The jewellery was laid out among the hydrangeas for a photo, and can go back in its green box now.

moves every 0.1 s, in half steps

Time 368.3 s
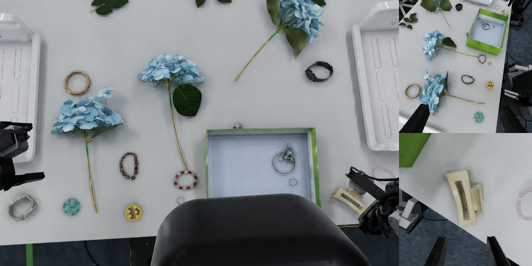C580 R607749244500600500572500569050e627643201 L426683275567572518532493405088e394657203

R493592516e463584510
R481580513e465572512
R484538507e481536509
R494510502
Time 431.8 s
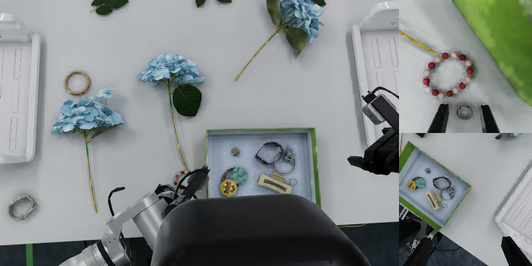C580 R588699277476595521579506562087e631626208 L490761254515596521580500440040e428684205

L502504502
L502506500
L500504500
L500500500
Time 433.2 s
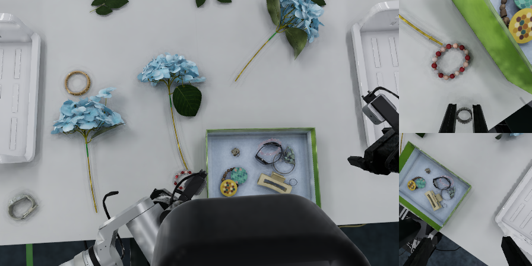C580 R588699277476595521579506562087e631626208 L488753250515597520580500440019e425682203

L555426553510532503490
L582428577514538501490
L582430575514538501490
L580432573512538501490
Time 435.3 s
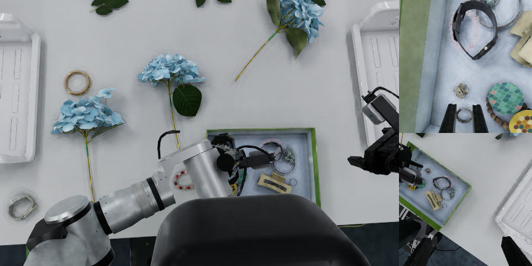C580 R588699277476595521579506562087e631626208 L522754281528593524516520403019e449680236

L502512506e508498504
hold
hold
hold
hold
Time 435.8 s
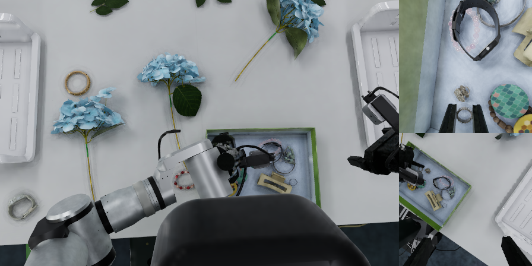C580 R588699277476595521579506562087e631626208 L522756282528593524514521403019e450680237

L500500498500500500516
L500500498500500500516
L500500500500500500512
L500500500
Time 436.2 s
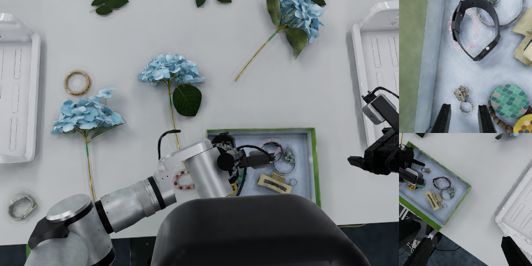C580 R588699277476595521579506562087e631626208 L522756282528593524514521403034e450680237

L494452494e473488521
L487404487e454480528
L461392480492514498490
L436410466478524495490
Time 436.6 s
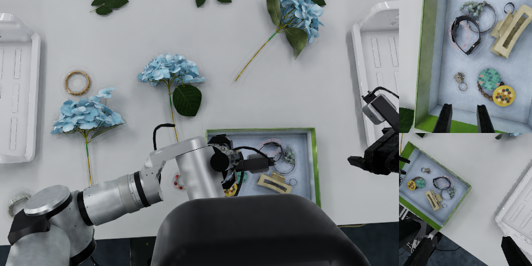C580 R588699277476595521579506562087e631626208 L520742277530594519511516402031e441677241

L447450485486514497493
L480482503
hold
hold
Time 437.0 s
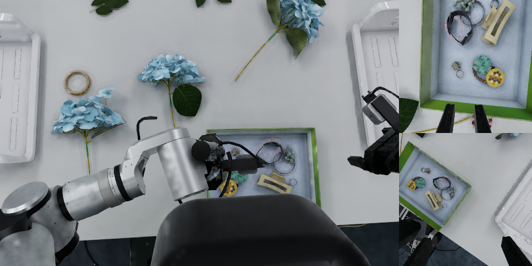C580 R588699277476595521579506562087e631626208 L513735275532594511505510401024e434674242

hold
L484510495498502500500e488502491
L445532477492506500500e456502472
L400556452488508499500e421500446
L373564437486510499500e404492429
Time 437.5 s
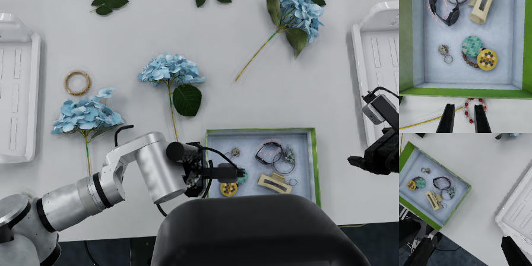C580 R588699277476595521579506562087e631626208 L500743269534594504498505400024e424674236

L379556433486508499500e412486429
L416534453492504500500e441486451
L463514478e473492476
L492502496
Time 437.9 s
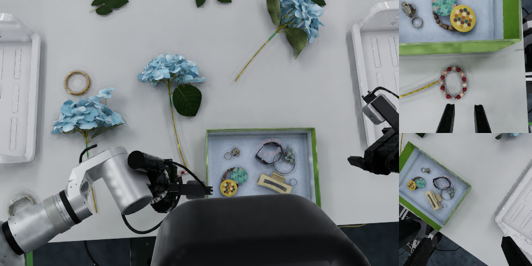C580 R588699277476595521579506562087e631626208 L487749261534594498495500400024e414672227

hold
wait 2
L508516502e512508499
L528550504e538526496
L542578496e561540491
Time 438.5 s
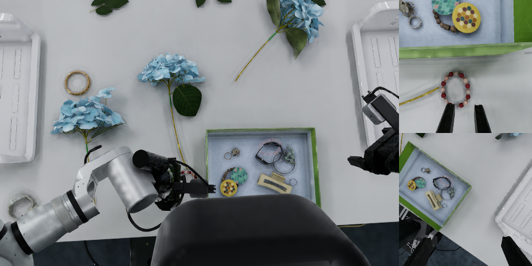C580 R588699277476595521579506562087e631626208 L490755262534594499495501400024e418674227

L539568488e555534491
L521532489e526516495
L506508496
hold
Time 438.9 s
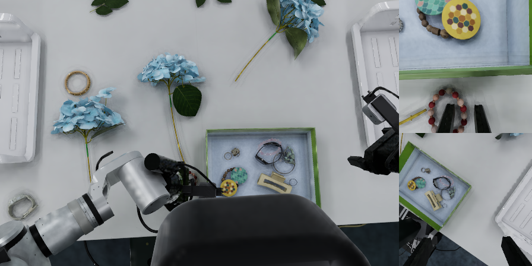C580 R588699277476595521579506562087e631626208 L493761261534594499495500400024e423678226

hold
hold
L502502500500500500476
L502500500500500500476
L502500500500500500488
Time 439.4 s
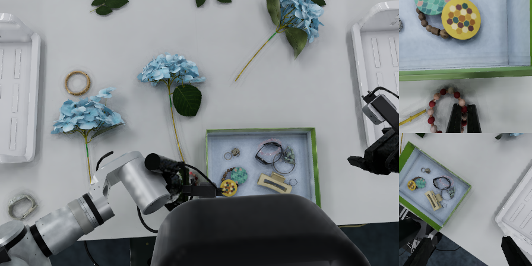C580 R588699277476595521579506562087e631626208 L493761261534594499495500400007e423678226

L500500500500500500494
L499454480500500500494
L498410460500500500494
L499390454500490496494
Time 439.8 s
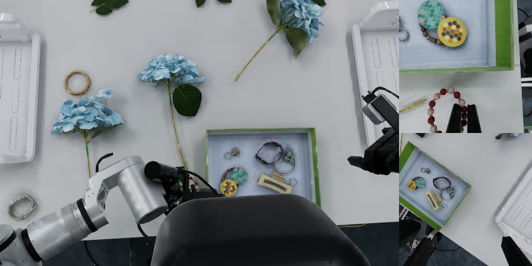C580 R588699277476595521579506562087e631626208 L494750256534594499497500400007e419676224

L495390454500480494494
L528408500502478494494
L562428545502478492494
L582430573505478490494
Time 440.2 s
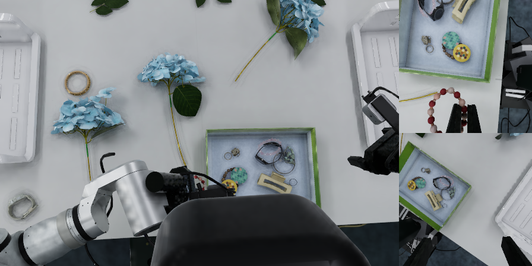C580 R588699277476595521579506562087e631626208 L501733257538593505514500401007e420677224

L580432571502478492494
L550460543502488496494
L519486517
hold
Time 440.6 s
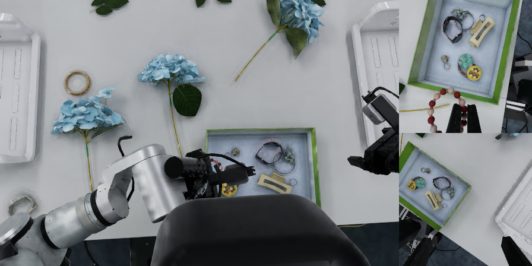C580 R588699277476595521579506562087e631626208 L509726265539592509521500402007e428678230

hold
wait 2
L504504502e502500500
L513516511498500498494e512502505
L527534520e523504511
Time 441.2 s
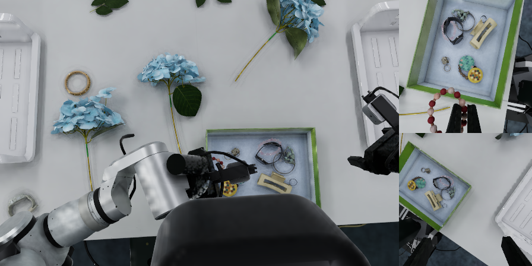C580 R588699277476595521579506562087e631626208 L511728266540591508521500402007e430679231

L537552528496498498494e533504516
L542562532e543504520
L544570534e549504523
L542572532e551502521
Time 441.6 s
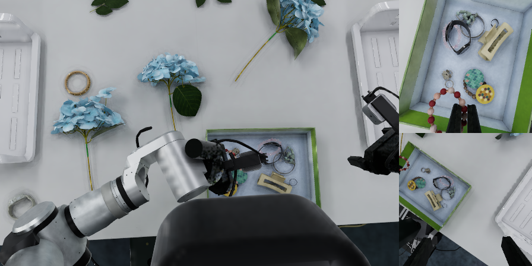C580 R588699277476595521579506562087e631626208 L519741273541591507522498402007e438679234

L536570530e551500521
L531564528502500500494e547498519
L523554523502502502494e541496514
L513542515e533496512
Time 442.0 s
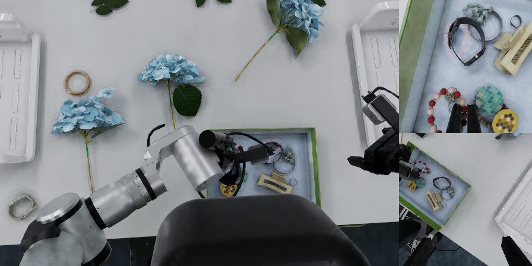C580 R588699277476595521579506562087e631626208 L524753278540591508522499402007e447679238

L510524509502500502494e520498507
L504510504e508500502
hold
hold
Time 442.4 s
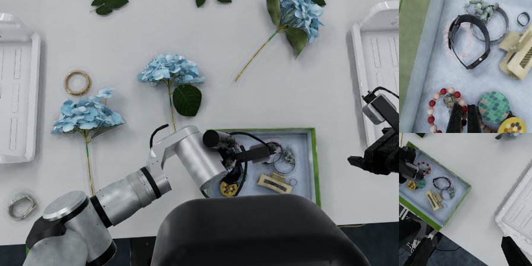C580 R588699277476595521579506562087e631626208 L525756279539592509522500402007e449679238

hold
hold
L500498500500500500515
L500498500500500500515
L500498500500500500512
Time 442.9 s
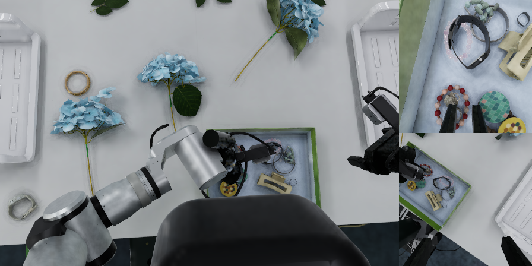C580 R588699277476595521579506562087e631626208 L525755279539592509522500402019e449679239

hold
L490452497e465486518
L480404495e443478525
L461390514504502498540
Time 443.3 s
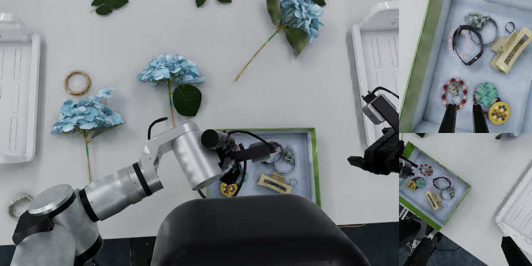C580 R588699277476595521579506562087e631626208 L523743278540591508522500402027e442676242

L446398529502502498540
L434400538500500500540
L438398539502500500535
L463440524502500500523
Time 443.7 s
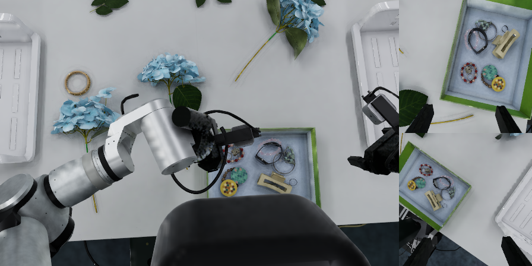C580 R588699277476595521579506562087e631626208 L512724285540591508521500402082e431670246

L487482509502500500509
hold
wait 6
L487504519500488502500e498498500
L448514571500462502500e488496499
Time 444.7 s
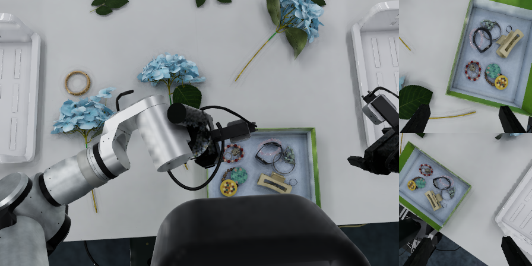C580 R588699277476595521579506562087e631626208 L509724288539591511528500404086e429669247

L390528634500428502500e476490499
L322536674500398504500e466486496
L266536679500382502500e460484494
L227530659504376500500e458480494
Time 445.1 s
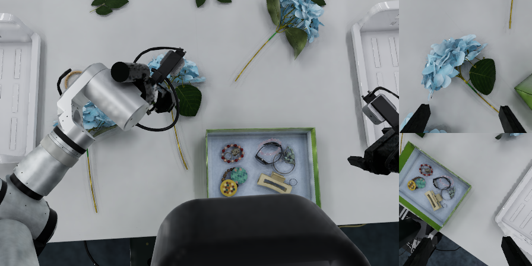C580 R588699277476595521579506562087e631626208 L471730322521591535585501447086e423666246

L211522620508380498500e458480492
L229512575508396498500e462482492
L280508538506420498500e472484492
L363502514506452498500e482490495
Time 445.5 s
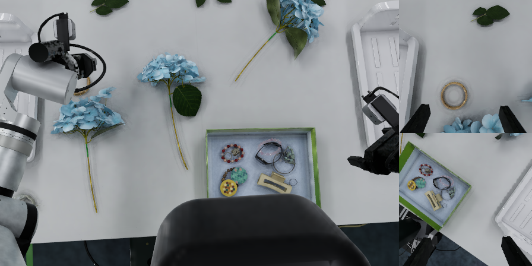C580 R588699277476595521579506562087e631626208 L423733336494589545599501511086e417663245

L444502503502480498500e492496496
L488502499
hold
hold
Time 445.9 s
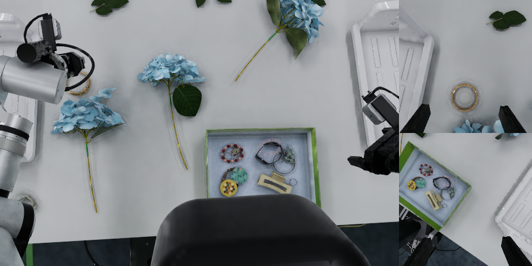C580 R588699277476595521579506562087e631626208 L418733336492589545599500516086e416662244

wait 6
L502506502e504502502
L502524506502500498500e514504507
L501546510e525508513
L502566506500500496500e537510518
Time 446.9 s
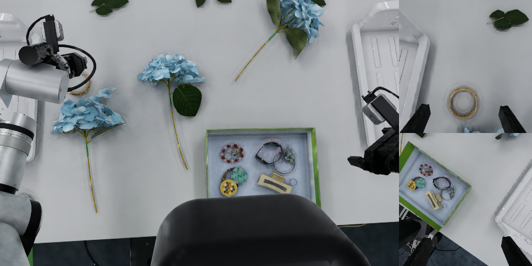C580 R588699277476595521579506562087e631626208 L418737337493588547599499516086e418663246

L504576502502500496500e545510523
L500580494e547508521
L499576486500500502500e549506521
L499564482502498504500e545504519
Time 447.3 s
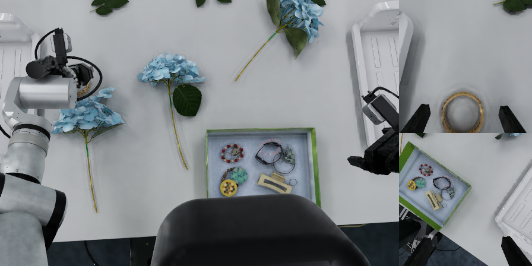C580 R588699277476595521579506562087e631626208 L418753337494588548599498515086e428665250

L501548482502498504500e533504512
L499530486e522500509
L500512494e512498507
hold
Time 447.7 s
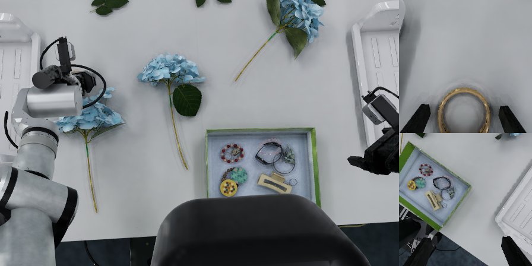C580 R588699277476595521579506562087e631626208 L418759334492587549599500516086e433665252

hold
hold
hold
L500500500500500502464
L500500500500500502464
